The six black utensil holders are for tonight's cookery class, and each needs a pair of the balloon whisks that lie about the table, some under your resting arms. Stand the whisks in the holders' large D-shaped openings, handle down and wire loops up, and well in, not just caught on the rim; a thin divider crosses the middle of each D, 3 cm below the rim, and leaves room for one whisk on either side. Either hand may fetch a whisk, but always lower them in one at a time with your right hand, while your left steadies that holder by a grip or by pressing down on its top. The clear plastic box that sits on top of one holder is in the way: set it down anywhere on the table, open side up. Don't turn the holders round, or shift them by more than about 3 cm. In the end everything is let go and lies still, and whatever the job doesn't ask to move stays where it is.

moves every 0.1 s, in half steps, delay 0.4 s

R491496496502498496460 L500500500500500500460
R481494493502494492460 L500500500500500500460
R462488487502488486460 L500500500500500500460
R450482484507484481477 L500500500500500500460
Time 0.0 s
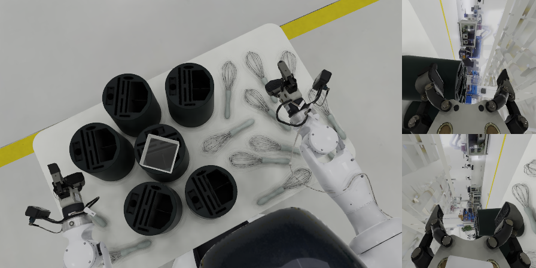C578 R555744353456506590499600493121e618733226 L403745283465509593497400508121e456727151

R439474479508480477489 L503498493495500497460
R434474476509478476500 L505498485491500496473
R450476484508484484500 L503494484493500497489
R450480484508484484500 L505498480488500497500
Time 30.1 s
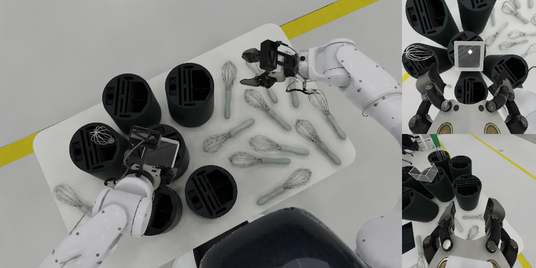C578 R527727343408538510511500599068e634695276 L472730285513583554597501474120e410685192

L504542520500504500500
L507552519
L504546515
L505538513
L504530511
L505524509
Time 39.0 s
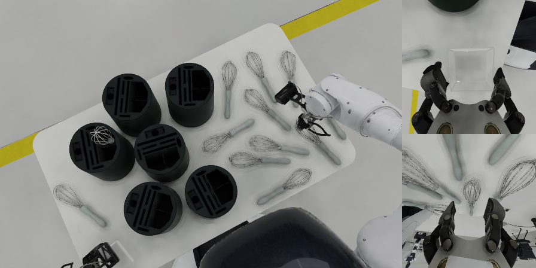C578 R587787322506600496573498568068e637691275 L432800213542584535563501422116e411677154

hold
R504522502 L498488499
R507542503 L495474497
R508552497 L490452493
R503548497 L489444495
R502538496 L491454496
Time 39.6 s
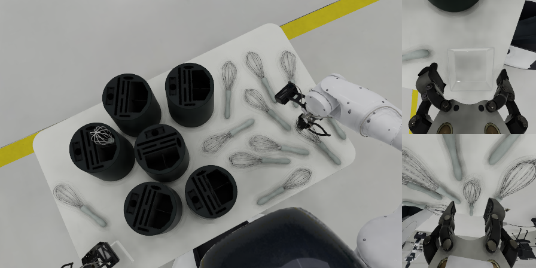C578 R587789322506600497573498568068e636692275 L432799213542584535562501422120e411675153

R502524496 L493462497
R501516498 L493466497
R501514498 L492470498
R501512498 L495476497
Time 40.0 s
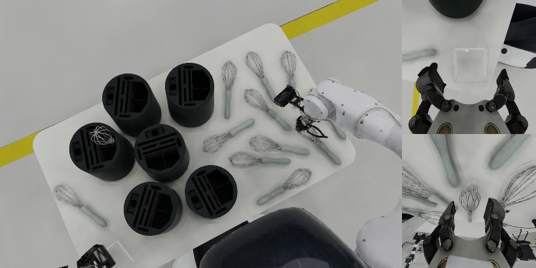C578 R589798322506600496573498568068e634695275 L431790212542584535562501422120e411669151

R501508498 L496482498
R500506500 L498484499
R500508500 L498482499
R500508500 L496482498
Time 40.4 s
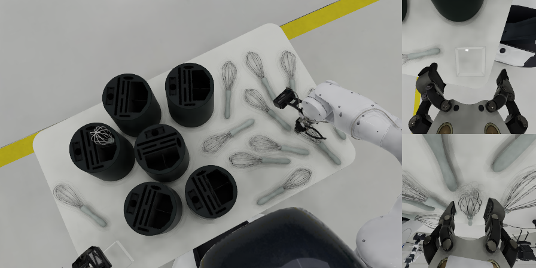C578 R589801322506600496573498568068e633697275 L430785211542584535562501422120e411664149

R501506498 L496484500
L497490501
L497494501
hold
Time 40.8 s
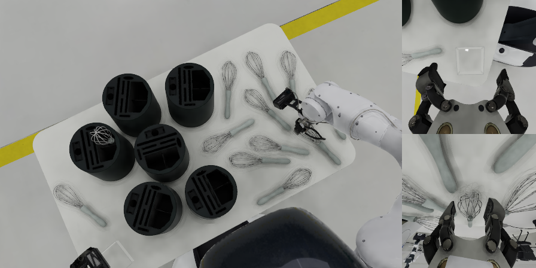C578 R589803322506600496573498568068e632697276 L430782211542584535562501422120e412661148

hold
hold
R500500500500500500460 L500498500500500500460
R500500500500500500460 L500500500500500500460
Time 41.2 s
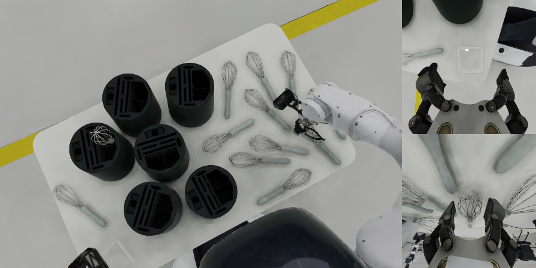C578 R589803322506600496573498568068e632698276 L429781211542584535562501422120e412660148

R500500500500500500460 L500500500500500500460
R500500500500500500460 L500500500500500500460
R500500500500500500460 L500500500500500500460
R500500500500500500460 L500500500500500500460
L500500500500500500474
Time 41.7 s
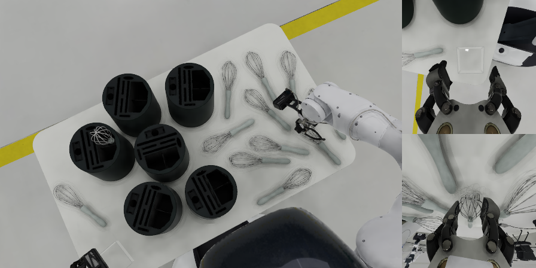C578 R589803321506600496573498568049e632698276 L429780211542584535562501422078e412660147

L500500500500500500487
hold
hold
hold
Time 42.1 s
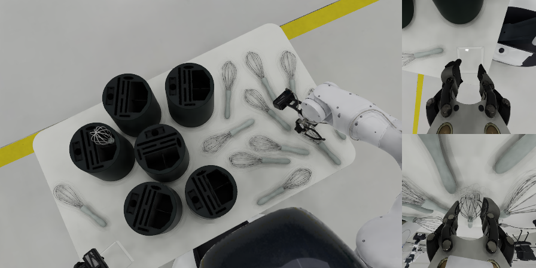C578 R589803321506600496573498568049e632698276 L429780211542584535562501422025e412660147

hold
R502480501
R503458503
R493436506
R484426506503500503490
R483440503
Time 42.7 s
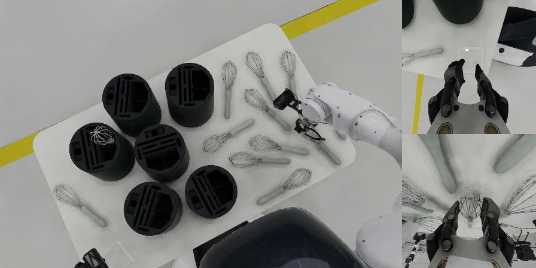C578 R589802321506600496573498568049e633697275 L429780211542584535562501422022e412660147

R477444502506498505490
R462442496505498509490
R454436494506496511490
R471456500506498507490
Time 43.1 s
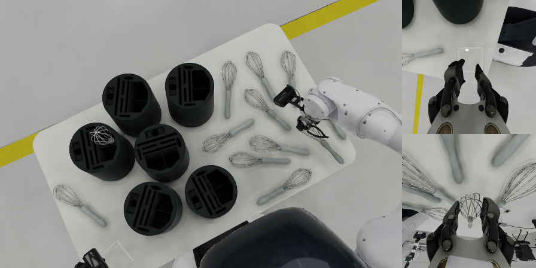C578 R587790321505600496573499569049e636692275 L429780211542584535562501422022e412660147

R468460498505498509490 L498494510501498498500
R455454492506498511490 L496490518501496498500
R445446494508496512490 L493488525503494499500
R462462496505496509490 L496492518
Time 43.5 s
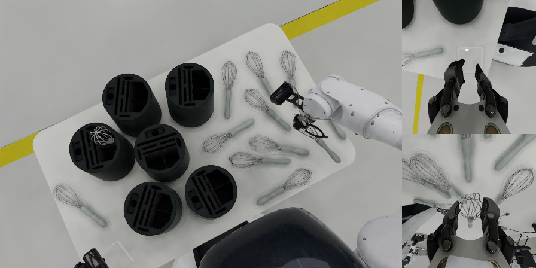C578 R579780320499600500571501570049e639689274 L429780211542584535562501422022e412660147

R460462495507496510490 L498488523503496497500
R452458493508496512490 L496482533503494497500
R442450493509496515490 L492480540503494497500
R460464495507498510490 L495486529
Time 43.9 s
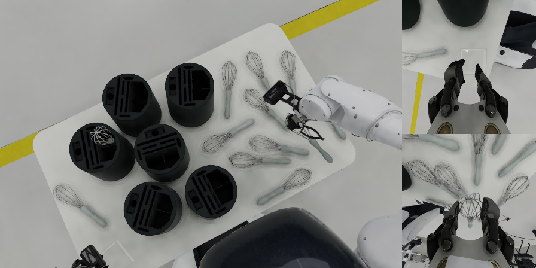C578 R571771318492600503569504572049e640687274 L428778214542583537565501424022e412660148

R459466494507496510490 L494484532503494497500
R449460492508496510490 L490480540504490495500
R438452491509496513490 L489476548504490495500
R454466494506496511490 L491484533503494497500
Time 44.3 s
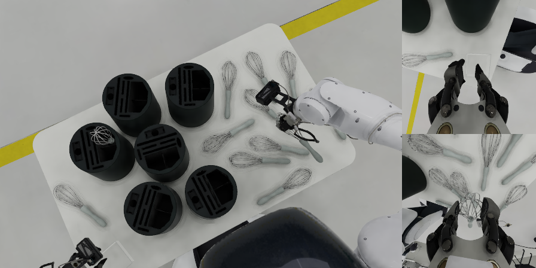C578 R561764317483598507567506574049e640686274 L428775220543581540568501426022e412661148

R455468492506496511490 L491480538505494498500
R447462491508496512490 L492476545504492495500
R435454488509494513490 L490470555505490494500
R455466492507496510490 L491480538504494495500
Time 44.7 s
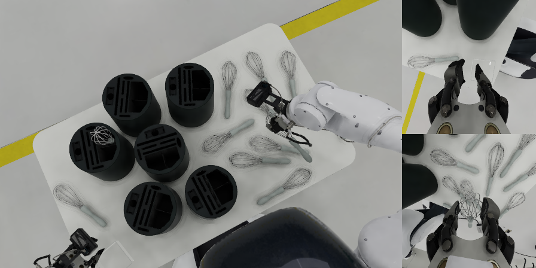C578 R552757315476596512565507576049e639686275 L426771228542579544572500431022e411662149

R453466492508496512490 L491482538505494498500
R444460492509496513490 L492478547504492495500
R435454488509494513490 L489470557505490494500
R456468491507496510490 L490478540503492497500
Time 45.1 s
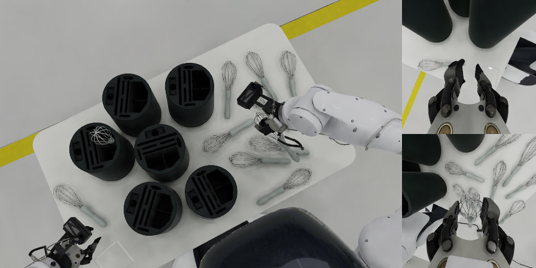C578 R542750313468594515562508578049e637687276 L424766236543576549576499435022e411663150

R456468491507496510490 L491480538503494497500
R447460491509496513490 L492478547505492494500
R433452487510496516490 L492472556508490493500
R454468490507496510490 L494480537504494495500
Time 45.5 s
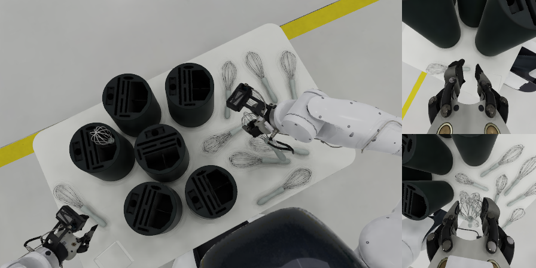C578 R532743311461590519559509580049e634689279 L422762245542573553580498440022e410666151

R454468490507496510490 L493480539503494497500
R445460490509496513490 L492478547504492495500
R434454485510494516490 L492472556507492494500
R454466490507496510490 L493480539504494495500
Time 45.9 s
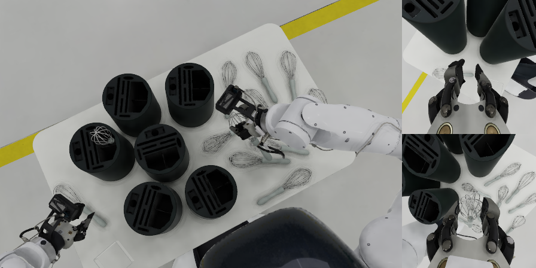C578 R522736309453585523557509582049e630691281 L421757253542570558583496444022e410668153

R454468490507498510490 L492480540504494495500
R446462488510498511490 L491478549505492494500
R436456481511494514490 L492472556506490492500
R456468486507496510490 L493482539504494495500
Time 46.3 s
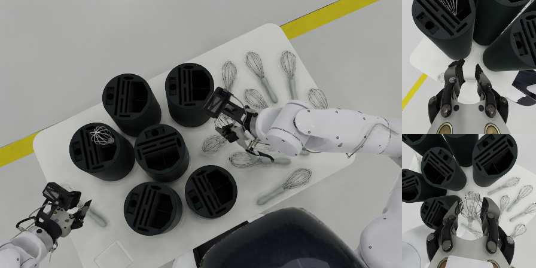C578 R512729307446580527554508584049e624693284 L420753262542567562585495448022e409671156

R455470488507496510490 L495482540504494495500
R444464487509496513490 L493480548503492493500
R435458483510496516490 L493474558506492492500
R456472486507498510490 L494482541504494495500
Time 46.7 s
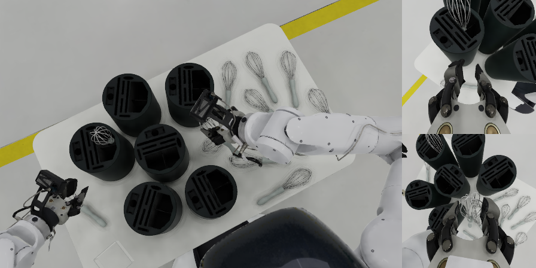C578 R502722305440574531552507585049e617695287 L418749271541563566588492453022e408674160

R456472486507498510490 L495484540504494495500
R444466487510498511490 L493482549505492494500e502530523
R433462482511496514490 L493478558506490492500e504536529
R454474485507496510490e459516503 L497486540503494493500
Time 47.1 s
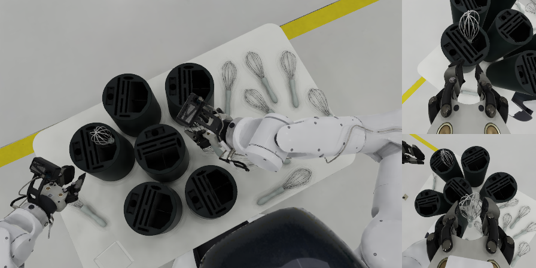C578 R491716303433566534550506587049e610696290 L417745280541559570590489457022e408678164

R454478485507498510490e459520499 L497494534503496495500
R441474484509498515490 L497492540505494494500
R431472477510496516490 L498488547505492494500
R452482484507498510490 L497492534503494495500
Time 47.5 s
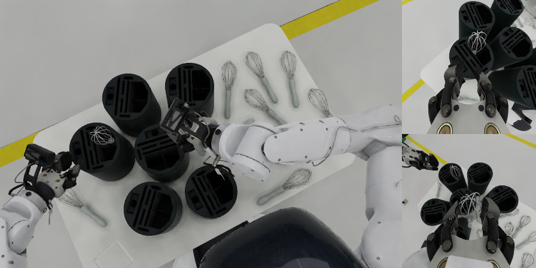C578 R481709300428559537548504588048e601698292 L416742289540555573591486461022e408683169

R450484484508498510490 L497496530503496495500
R439482485510498516490 L496500533503496495500
R429484476510496516490e442530482 L498500537504496495500
R453490483507498510490e457528482 L499500526503496497500
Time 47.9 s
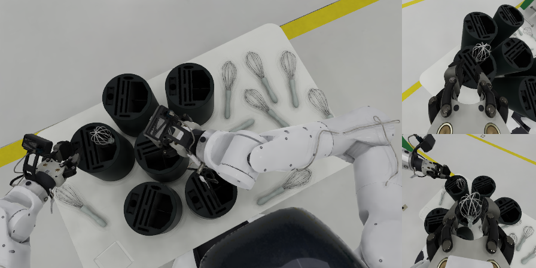C578 R470705298423549539547502588048e592701291 L416740296539552576592483465022e409686174

R450492479506498511490 L497506521502496496500
R437486484510498516490 L497508521
R429492476510498516490 L500510524502498496500
R451496482507498510490 L501508516
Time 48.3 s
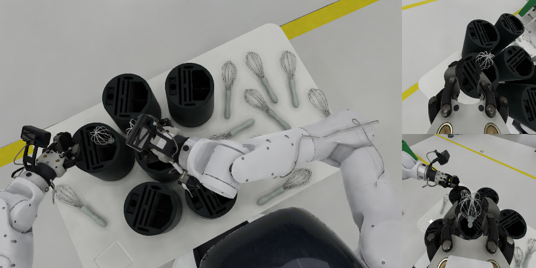C578 R459702295418539542545500589048e583705289 L415741302538549578592481467022e410689178

R456496482507498510490e463526474 L500514509501498498500
R453492487510500511490e461528469 L498516508
R455498483504500511490 L501520507
R464498488503498508490 L502518505501500498500
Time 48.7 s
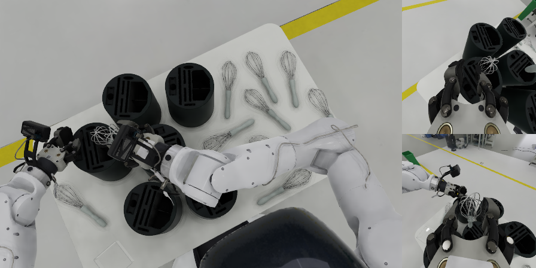C578 R447699292414527543545498589048e575709286 L415742306538547579592479468022e411691181

R472498489504498506490 L502516501
R477498492505500504490 L502516496
R479498493505500504490 L502512496
R483496494e484514482 L502510496
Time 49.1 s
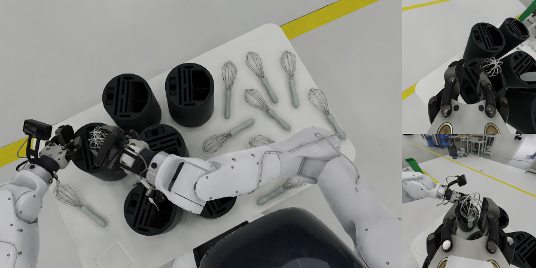C578 R439698290412518545545497589048e568712282 L415745308538546580593479468022e411693183

R485498495501500503490e487516481 L501512498
R485498495500500504490 L501512498
R486498496502500505490 L502510496
R490498498 L502512496
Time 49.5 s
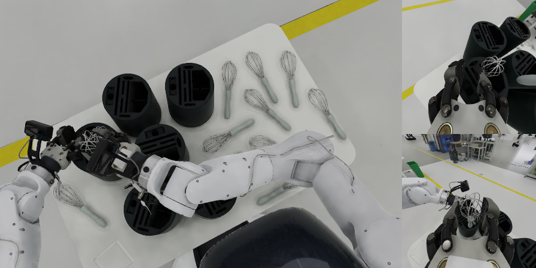C578 R435697288412514545545494589048e565713279 L415746307538546580593479469022e412694183

R495500497 L502512496
L502512496
L502512496
L502512496
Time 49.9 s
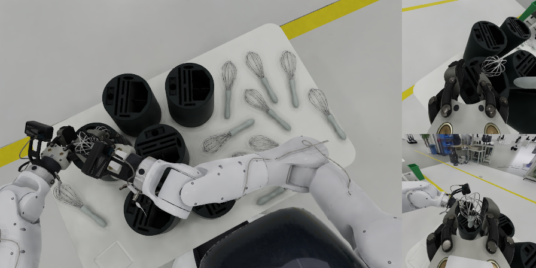C578 R432697288411511545545495589048e563715277 L415747308538545581593479468022e412694184

L503510495
L503510495
L503512495
L502512496
L502512496
R499516502 L502510496
R498532504 L502510496
R498556504 L502512496
R500566504 L502512496
R502578505 L502512496
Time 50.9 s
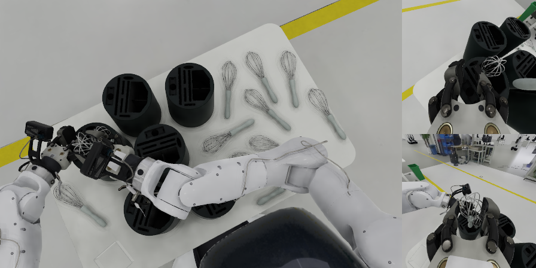C578 R432697288411510545545495589048e563715276 L415747308538545581592479468022e412694184

R501582507 L502512496
R502574505 L503512495
R502572505 L503512495
R501576507496500494490 L502512496
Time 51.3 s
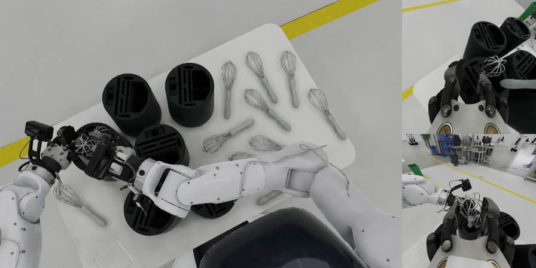C578 R431708288411509545545495589048e565719273 L415747308538545581593479468022e412694184

R501572507495500491490 L500512496
R500564504497500492490 L501510494
R499562502496500494490 L503512495
R499552502496500494490 L502512496
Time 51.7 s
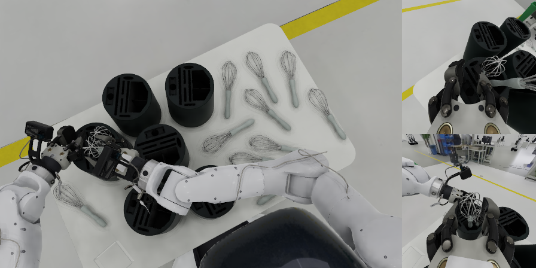C578 R431722290411512545545495589048e566722270 L415747308538545581593479468022e412694184

R501542503496500494490 L500512496
R500534500 L500512496
R500532500 L502512496
R500528500497500497490 L502512496
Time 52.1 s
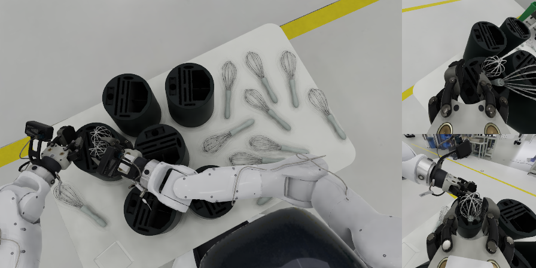C578 R431733291412516545544495589048e567724268 L415747308538545581592479468022e412694184

R500522500 L500512496
R500518500 L500512496
R501520498499500497490 L502512496
R501520498 L502512496
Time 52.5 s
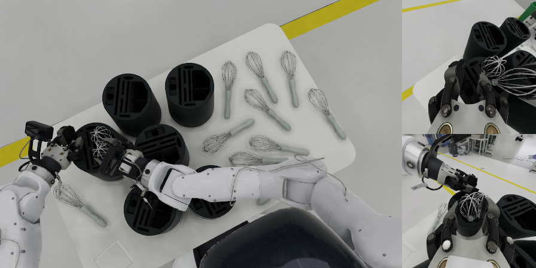C578 R431739291412519544544495590048e566725267 L415747308538545581592479468022e412694184

R500520500 L500512496
R500516500 L500512496
R503510499 L503512495
R503506499 L503512495
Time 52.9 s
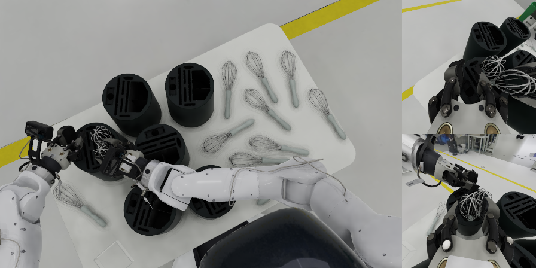C578 R431742291412520544544495590048e566725266 L415747308538545581592479468022e412694184

R501504498 L500512496
R503504499 L501512494
R503504499 L501512494
R503504499 L500512496
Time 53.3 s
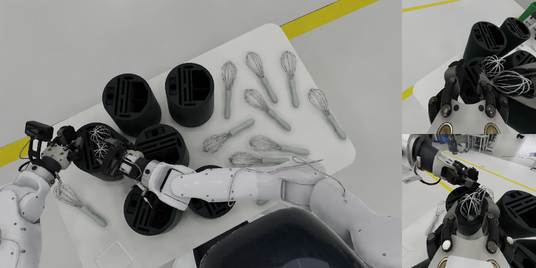C578 R431743291413520544544495590048e566725265 L415747308538545581592479468022e412694184

R502504501 L500512496
R502504501 L501512494
R500504500 L501512494
R500504500 L500512496
L500512496
L501512494
L501512494
R501502498498500499521 L500512496
R501502498498500499521 L500512496
R500500500500500500518 L501512494
R500500500500500500505 L501512494
L500512496
L500512496
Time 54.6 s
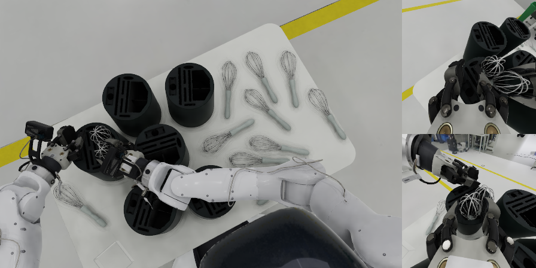C578 R431744291413521544544495590063e566725265 L415747308538545581592479468022e412694184

L501512494
R508496497 L501512494
R514492493 L500512496
R519488491 L500490491
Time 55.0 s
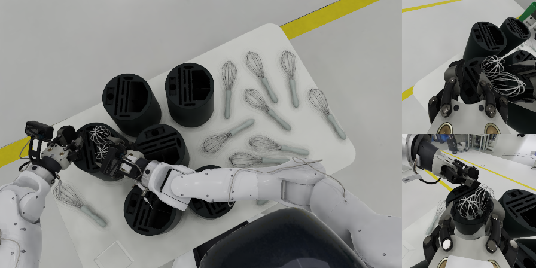C578 R431744291413521544544495590067e566725266 L415747308538545581592479468022e412694184

R522486490 L497468488
R528478493 L492456470489496499500
R533472495 L488454455480492495500
R532462506501498498500 L491476443474488495500
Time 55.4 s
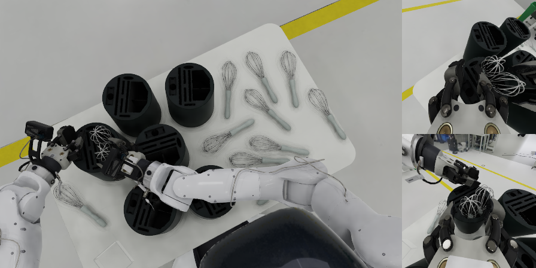C578 R433742290413521544544496590067e568726266 L415747307538546580592478468022e411693182

R530456516499496497500 L493496439469484495500
R529446529500494500500 L498512437468482494500
R528442535501494498500 L496520437468482494500
R520446547499494497500 L498528437468482494500
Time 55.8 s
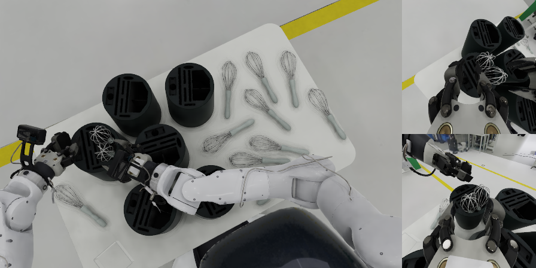C578 R438737288412522543543496590067e573725269 L413740299535555576593472478022e409687176

R511444553498492499500 L497530439468480494500
R508448559501492498500 L501532441467478496500
R505446560501494498500 L501534441469478496500
R505450562499494497500 L504536444470478497500
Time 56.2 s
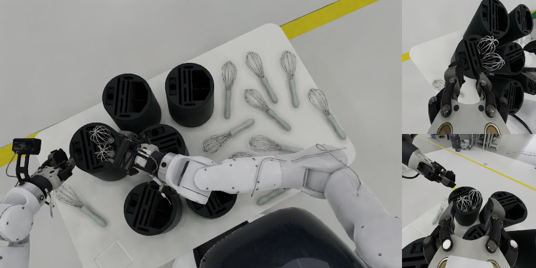C578 R443727294411524538538497592067e578721275 L411744286528571565594465499022e408681169

R502452563499492497500 L502540444470476499500
R503454565499494497500 L505544447471476500500
R501452564499494497500 L505546447471476500500
R499452564499492497500 L506550448471474502500
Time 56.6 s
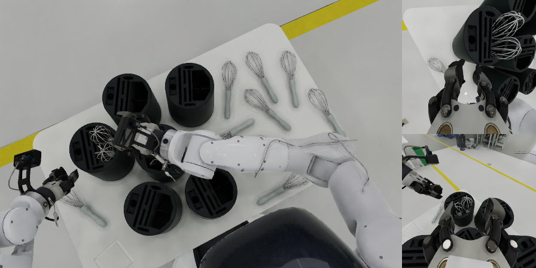C578 R443718304409527531531498595067e580715281 L411751275519584551591465523022e408678166

R498452565499494497500 L507550451472474503500
R497454563499494497500 L509554451472476503500
R495454557501492498500 L507558451473474505500
R496456556501494498500 L509558456476474504500
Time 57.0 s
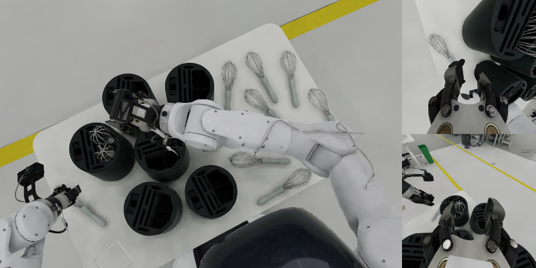C578 R443710315407530524524499597067e578708286 L410760264509593535584474548022e408678165

R497458554499494497500 L510558460478478505500
R495462548498494499500 L504556467481480507500
R496468542498498499500 L505552471487484505500
R497480525 L504536482490490502500
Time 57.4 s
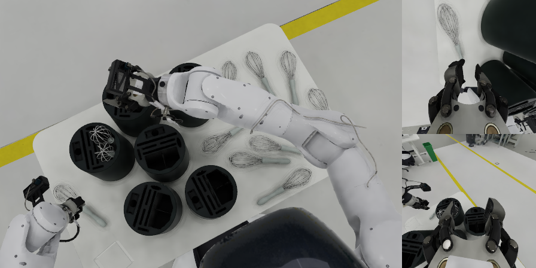C578 R443702326407532518519499598067e575701290 L411771254501598518573487567022e408682167

R498482519500498500500 L503530488493494501500
R499484517 L501530494
R500484520500498500500 L502530492496496500500
R498486514 L502524492496496500500
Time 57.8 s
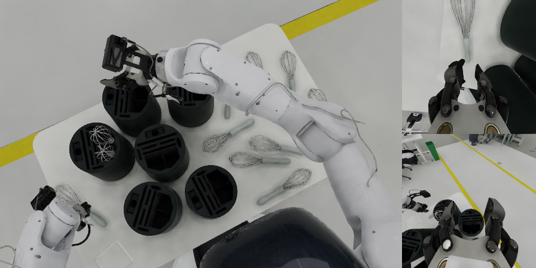C578 R442696333407533515516500599067e571695293 L411780248495600507565498576022e409686170

R498488514500498500500 L502520496
R499488513 L499518497
R499488513498498499500 L501518498
R499488511 L500518500
